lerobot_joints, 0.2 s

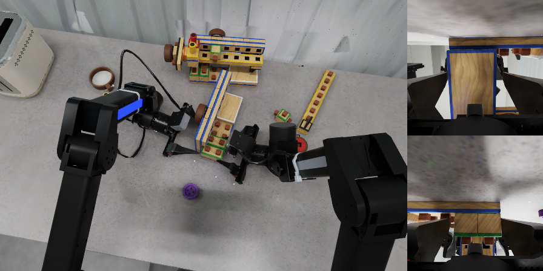R joints 12 132 55 24 -48 -48, 382 -44 31, 24 81 -53, -96 27 -1, 71. L joints -8 158 112 -66 74 117, 401 29 54, -24 -94 -24, 97 -26 2, 79. Camera 134 1 757, 37 3 -93, 8 -100 0
{"right_j1.pos": 11.8, "right_j2.pos": 131.8, "right_j3.pos": 54.8, "right_j4.pos": 24.2, "right_j5.pos": -47.6, "right_j6.pos": -47.7, "right_grip.pos": 77, "left_j1.pos": -7.9, "left_j2.pos": 158.1, "left_j3.pos": 112.2, "left_j4.pos": -65.8, "left_j5.pos": 74.2, "left_j6.pos": 116.5, "left_grip.pos": 85}

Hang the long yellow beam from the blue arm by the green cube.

{"right_j1.pos": 9.0, "right_j2.pos": 128.6, "right_j3.pos": 53.4, "right_j4.pos": 19.7, "right_j5.pos": -51.4, "right_j6.pos": -51.3, "right_grip.pos": 84, "left_j1.pos": -5.5, "left_j2.pos": 159.4, "left_j3.pos": 115.2, "left_j4.pos": -73.8, "left_j5.pos": 71.9, "left_j6.pos": 121.7, "left_grip.pos": 88}
